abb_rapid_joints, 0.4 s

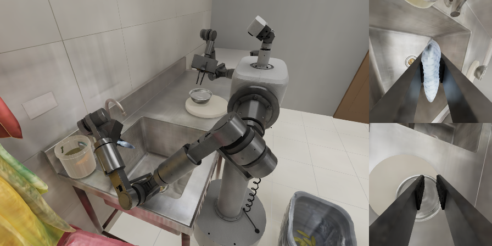R joints 164 -58 -95 -104 95 145 -37, 377 -367 556, 15 35 -93, 96 18 22, 20. L joints -132 -76 117 -92 -60 94 -45, 598 237 409, 12 -61 -78, 4 -78 62, 16. Camera 9 804 1052, 31 -76 -56, -93 -38 0
T_ROB_R: MoveAbsJ [164.4,-58.3,-94.7,-103.8,95.2,145.2,-37.4], vmax, fine, tool0;
T_ROB_R: g_MoveTo 19.6;
T_ROB_L: MoveAbsJ [-131.5,-76.4,116.5,-91.7,-60.1,93.6,-45.2], vmax, fine, tool0;
T_ROB_L: g_MoveTo 15.7;

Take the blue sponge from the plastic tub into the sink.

T_ROB_L: MoveAbsJ [-128.7,-84.5,126.1,-72.3,-62.9,74.8,-37.0], vmax, fine, tool0;
T_ROB_L: g_MoveTo 9.0;
